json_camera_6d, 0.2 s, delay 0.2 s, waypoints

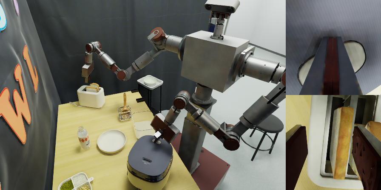R -477 -127 1482, -23 79 57, 10 -56 82, 32. L 79 271 1010, -35 78 52, -66 -60 45, 0. Base. Camera 1010, 0 -83 -56
{"right": {"position": [-0.477, -0.127, 1.482], "rotation": [-0.967, -0.251, -0.052, 0.102, -0.564, 0.819], "gripper": 0.032}, "left": {"position": [0.079, 0.271, 1.010], "rotation": [-0.669, 0.185, -0.720, -0.655, -0.604, 0.454], "gripper": 0.000}, "base": [0.000, 0.000, 0.000]}

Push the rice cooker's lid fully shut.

{"right": {"position": [-0.477, -0.128, 1.482], "rotation": [-0.966, -0.254, -0.052, 0.104, -0.563, 0.820], "gripper": 0.031}, "left": {"position": [0.099, 0.305, 0.892], "rotation": [-0.677, 0.183, -0.713, -0.648, -0.608, 0.459], "gripper": 0.000}, "base": [0.000, 0.000, -0.004]}
